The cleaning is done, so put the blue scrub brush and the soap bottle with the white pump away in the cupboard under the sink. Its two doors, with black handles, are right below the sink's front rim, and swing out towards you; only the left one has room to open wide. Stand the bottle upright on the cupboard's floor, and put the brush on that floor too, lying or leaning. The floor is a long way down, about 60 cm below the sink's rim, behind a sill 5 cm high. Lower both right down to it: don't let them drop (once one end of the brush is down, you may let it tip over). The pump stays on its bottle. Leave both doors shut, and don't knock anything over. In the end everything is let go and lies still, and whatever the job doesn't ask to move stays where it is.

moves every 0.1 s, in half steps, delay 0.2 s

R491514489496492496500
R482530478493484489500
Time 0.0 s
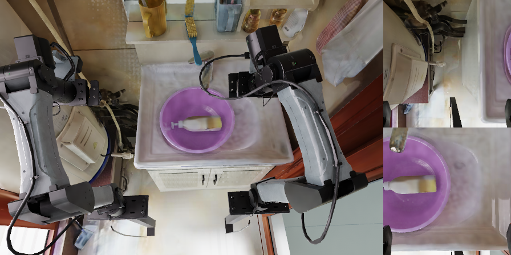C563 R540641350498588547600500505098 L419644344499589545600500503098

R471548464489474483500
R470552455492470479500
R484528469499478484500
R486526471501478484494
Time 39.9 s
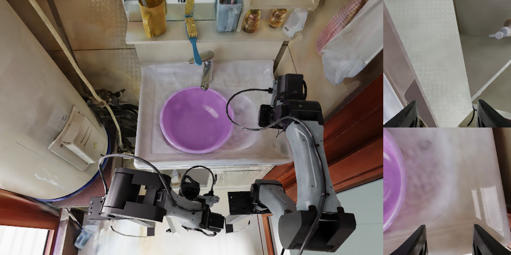C563 R562671342506590544599499488040 L493719301490565575483573434050

L513426543506472450500
L514426553508470452500
L519424560508470452500
L525420564508472452500
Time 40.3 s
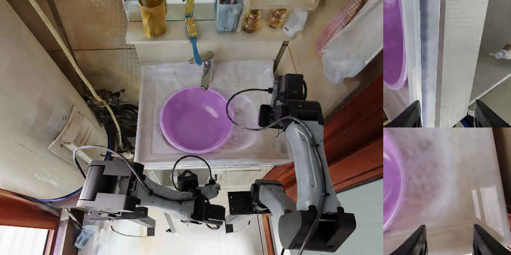C563 R562671342506590544599499488040 L495709304496567574512574434046

L532410571508472450500
L536402575508472450500
L536392579508470452500
L533386583506470452500
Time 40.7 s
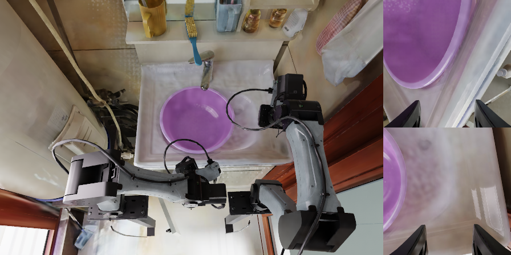C563 R562671342506590544599499488040 L498698316497566575542568441046

L529378585504472454500
L523374584502472456500
L520372580500474456500
L518370578498476456500
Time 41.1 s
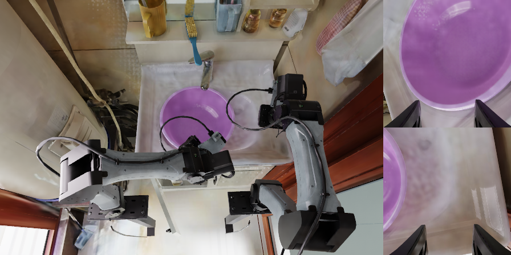C563 R562671342506590544599499488040 L502682331498566575566558452046

L514372575498476456500
L512374575496476455500
L510386573496476455500
L510396571496476455500
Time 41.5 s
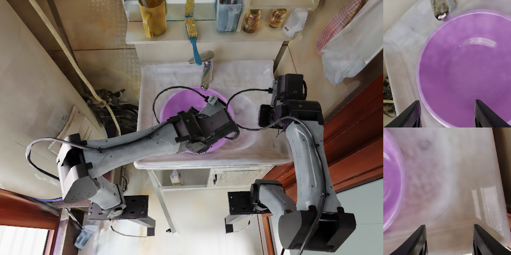C563 R562671342506590544599499488040 L503663343500566575582543462046

L513408565496476454500
L515416561496474452500
L516432555496474454500
L516442553496472452500
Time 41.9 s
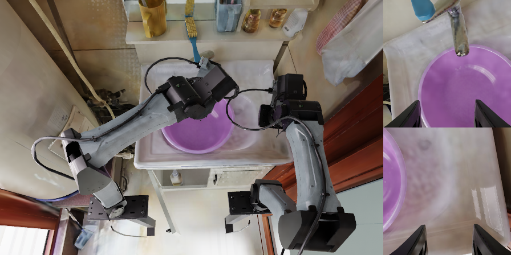C563 R562671342506590544599499488040 L504646355503567574594523475046

L515460543495474457500
L514472531497478464500
L512482521496482470500
L511484517498486474500
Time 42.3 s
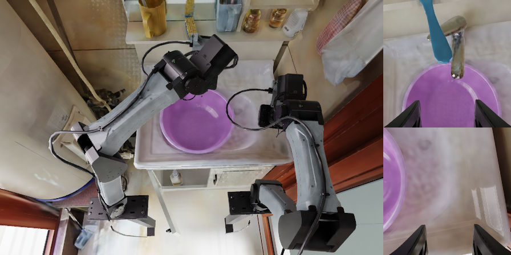C563 R562671342506590544599499488040 L505638364505568573599503490046

L507488519496482472500
L507492519494480469500
L507494515494482473500
L507498509494484477500
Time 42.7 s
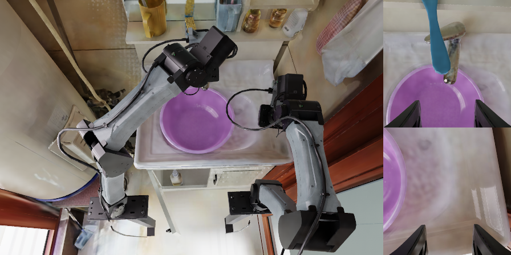C563 R562671342506590544599499488040 L506636368507569572599488501046

L505500506494484477500
L504498504495488482500
L504496504499492488500
L504492502501496492500
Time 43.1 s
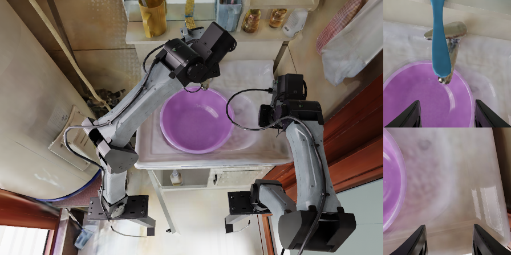C563 R562671342506590544599499488040 L506637368507571570597479511046

L504492502
L504492502
L504494502
L504494502
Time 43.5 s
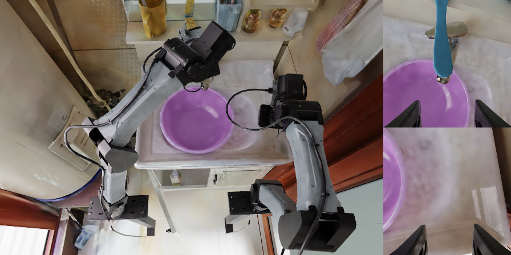C563 R562671342506590544599499488040 L506637369508571570596477513046

L504498502
hold
hold
hold
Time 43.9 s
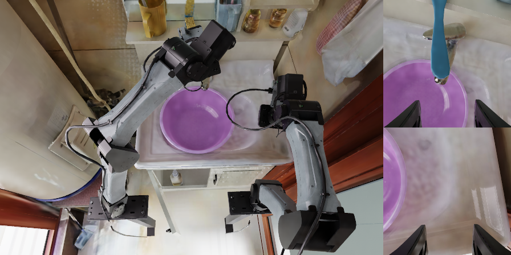C563 R562671342506590544599499488040 L506636369508571570596476513046

L499506508
L497512518
L496520528500498500500
L493534532
L493546536495498508500
L493554538493498509500
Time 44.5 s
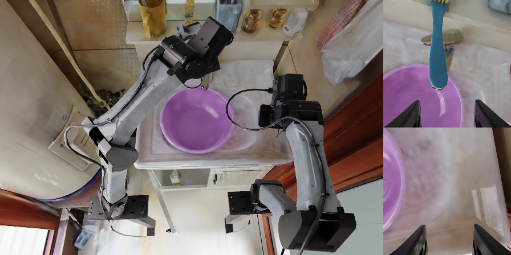C563 R562671342506590544599499488040 L506636373510569572595472514046

L496544526493500507500
L496542522495502508500
L498536520498502506500
L494536520496502506500
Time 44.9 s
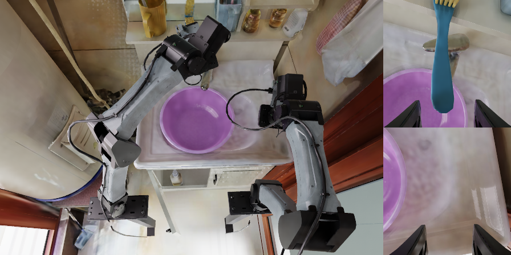C563 R562671342506590544599499488040 L505641378507569572595473516046

L495534516495502508500
L497534514495502508500
L499536512495504508500
L499534512496504506500
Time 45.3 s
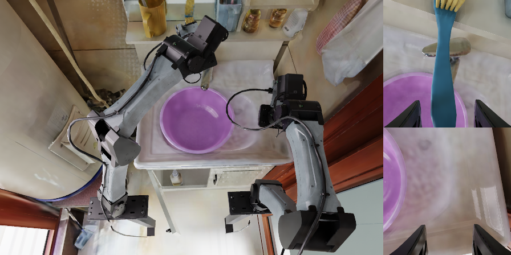C563 R562671342506590544599499488040 L505643382507569572595473517046

L497532512496502506500
L497532510496502506500
L499532508495502508500
L498530504495504508500
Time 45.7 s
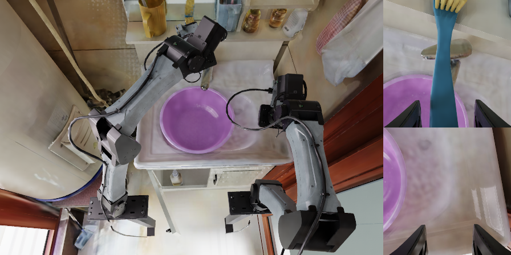C563 R562671342506590544599499488040 L505644384507569572595473517046

L498526502495504508500
L498520500496502506500
L498518498496502506500
L498518498496502506500
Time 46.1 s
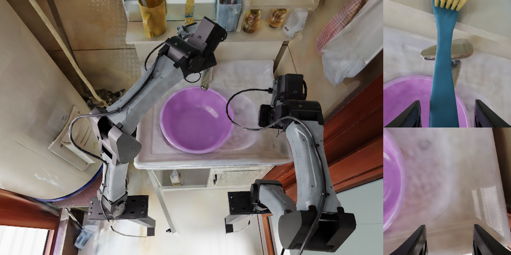C563 R562671342506590544599499488040 L505646385507569572595473516046

L498516498496502506500
L498514498
L498510498
L498506498
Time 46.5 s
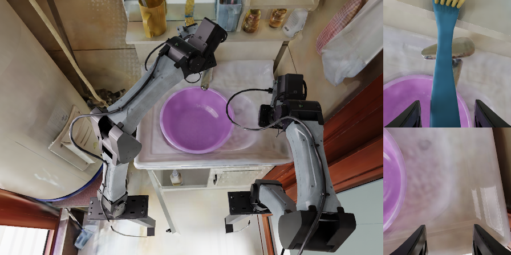C563 R562671342506590544599499488040 L505647384507570571595475516046

hold
hold
hold
hold
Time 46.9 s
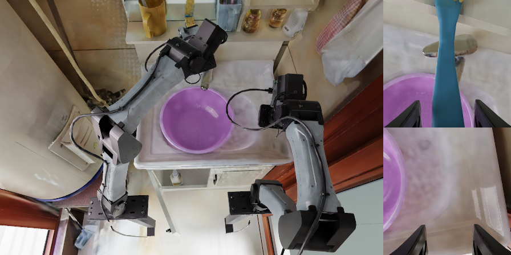C563 R562671342506590544599499488040 L504648384506571570596476516046

L500498500500500498460
L500498500500500498460
L500498500502500498477
L500498500502500498482
L500496498500500500482
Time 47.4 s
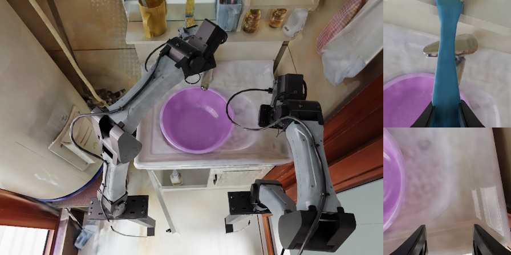C563 R562671342506590544599499488040 L504649384506571570596476516019

L498494496500500500482
L496480494502500496490
L493466489504500494490
L492454473506500495490
L491442457507500493490
L497438434507500493490
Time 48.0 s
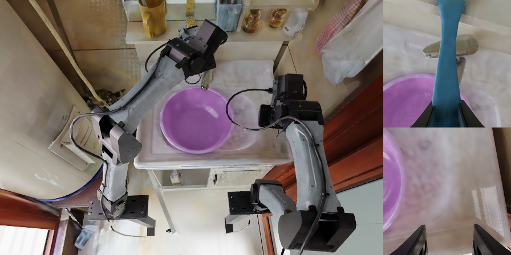C563 R562671342506590544599499488040 L504649384505572570596477516019

L502438422509498493490
L508444428511498493490
L503456442510496495490
L496468454510494497490
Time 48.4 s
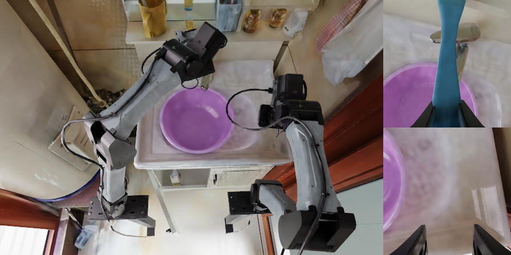C563 R562671342506590544599499488040 L504645373507573568596477514019

L493472459508494497490
L495470463510494497490
L494466469510494497490
L494466471510494497490
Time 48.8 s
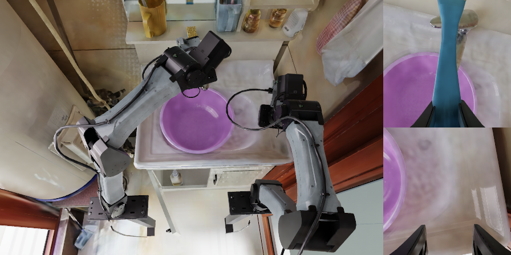C563 R562671342506590544599499488040 L504645367506574567596478515019

L494468475510494495490
L494468477512494495490
L494466477512494495490
L496466480512496497490
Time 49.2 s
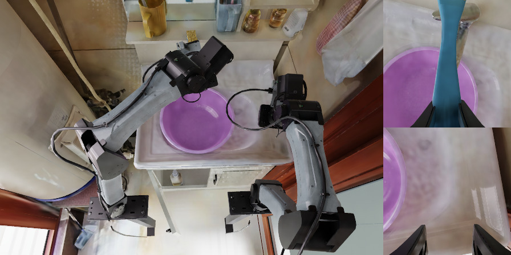C563 R562671342506590544599499488040 L504646364506574567596479516019

L495466486512496497490
L493468489510496497490
L493468493510496497490
L493466493512496495490
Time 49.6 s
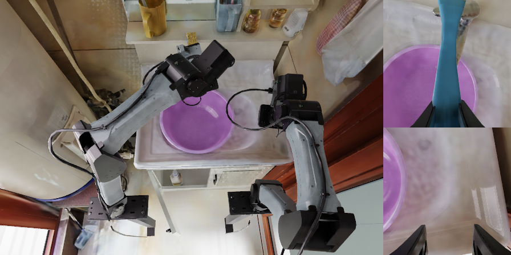C563 R562671342506590544599499488040 L505645362506574567596479516019

L494466496512496495490
L494466496512496495490
L496468498510496495490
L498478500508498497490
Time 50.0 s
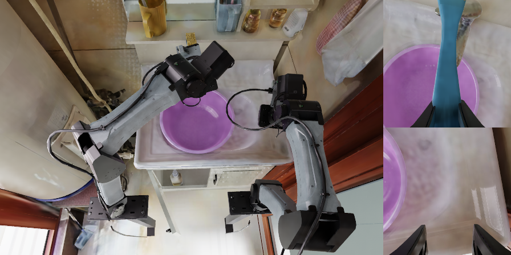C563 R562671342506590544599499488040 L504644361505573568596478516019

L502488502
L502494500
hold
hold
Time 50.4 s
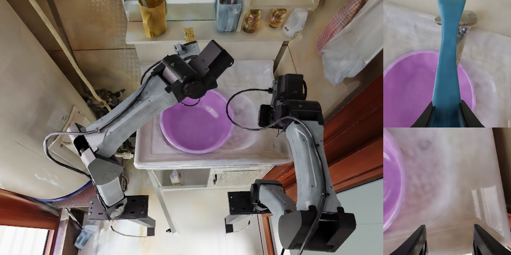C563 R562671342506590544599499488040 L504642361505571571596477516019

hold
L506512474498508506490
L508526447495514512490
L508540426493518517490
L504546424492520521490
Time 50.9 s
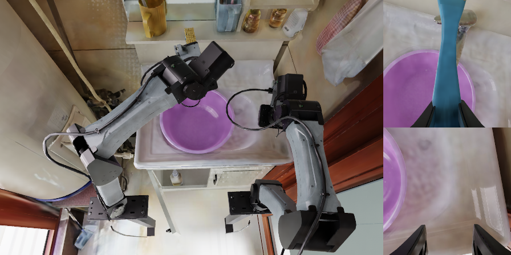C563 R562671342506590544599499488040 L504642357506571570597478513019

L500550430492520523490
L496552429492520525490
L494554427492522527490
L494554427492522527490
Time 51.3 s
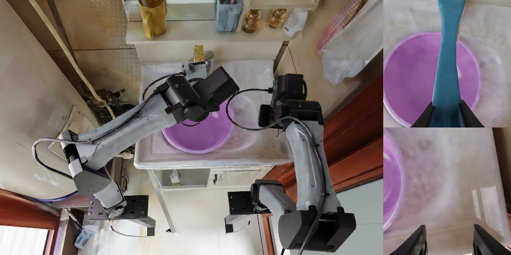C563 R562671342506590544599499488040 L506648346508574567599486504019

L492542449494516522490
L492542449494516520490
L491546443496518522490
L494552429494522524490
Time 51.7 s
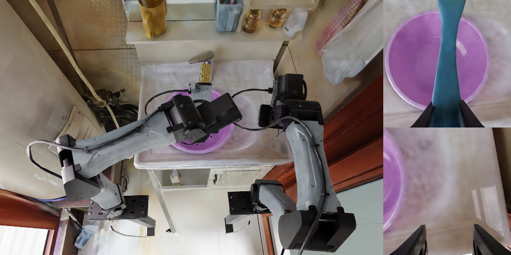C563 R562671342506590544599499488040 L506655333508577564600497492019

L492542449494516520490
L492542449496516520490
L491544441496518520490
L492552427494522522490
